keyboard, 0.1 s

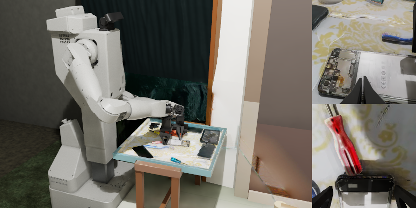R 64 859 1702, 1 100 -2, 18 2 98, 81. L 152 856 1717, -4 51 -86, -100 0 5, 3. Camera 877, 0 34 94, 100 0 0

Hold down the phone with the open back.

R> s1 x5
